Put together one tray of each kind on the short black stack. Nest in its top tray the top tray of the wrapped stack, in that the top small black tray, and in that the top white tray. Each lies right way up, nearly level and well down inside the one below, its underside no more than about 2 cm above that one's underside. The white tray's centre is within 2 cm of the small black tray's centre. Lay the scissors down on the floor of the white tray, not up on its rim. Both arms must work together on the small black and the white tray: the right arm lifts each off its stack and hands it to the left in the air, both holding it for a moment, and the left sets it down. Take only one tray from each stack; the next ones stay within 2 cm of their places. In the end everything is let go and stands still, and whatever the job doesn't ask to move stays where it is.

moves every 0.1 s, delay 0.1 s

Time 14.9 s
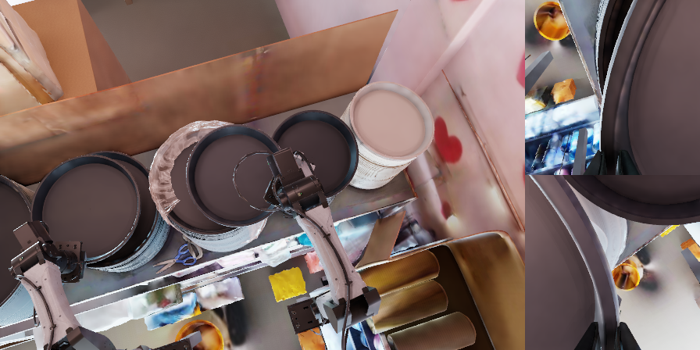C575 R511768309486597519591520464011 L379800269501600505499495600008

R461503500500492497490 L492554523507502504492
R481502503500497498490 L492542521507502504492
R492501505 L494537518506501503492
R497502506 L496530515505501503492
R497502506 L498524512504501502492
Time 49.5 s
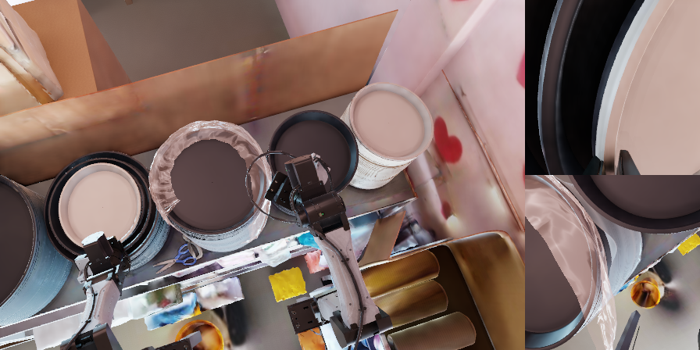C575 R518756308481592533587532462097 L391820285474585546465448578009

L502501499
L502501499
L502501499
L502501499
L502501499
L502501499
L502501499499500499519
L501501499499500499519
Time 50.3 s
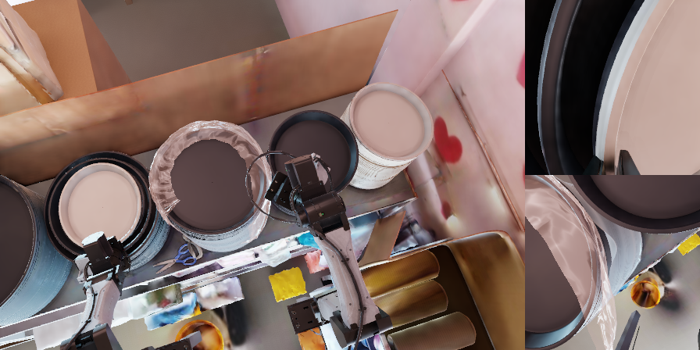C575 R518756308481592533587532462097 L391820285474585546466448578010

L501501499499500499515
hold
hold
hold
L501488497
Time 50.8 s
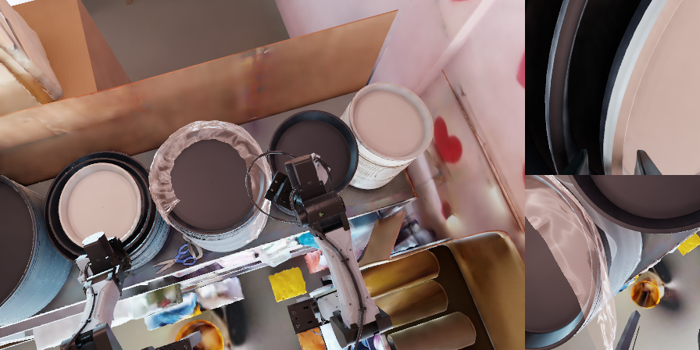C575 R518756308481592533587532462097 L392821284476586545465449579027

L503476494
L514467489500502501500
L523459487499504502500
L543472482495509503500
L559488478490513503500
